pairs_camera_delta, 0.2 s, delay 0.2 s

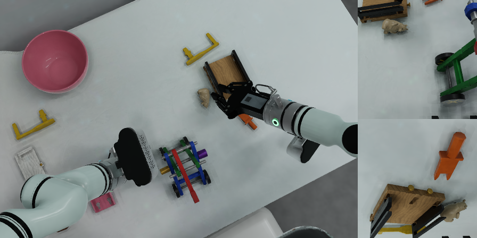R 89 -56 919, -65 -29 70, -62 74 -28, 18. L -67 88 923, 37 -8 93, 37 93 -6, 40. Camera 949, 0 -23 -97

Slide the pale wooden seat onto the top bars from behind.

R: position x=+0 y=-11 z=+2 rotation rx=+4.9 ry=+3.7 rz=+15.8 grip=-1 | L: position x=+0 y=+0 z=+0 rotation rx=-0.1 ry=+0.1 rz=+0.0 grip=-1
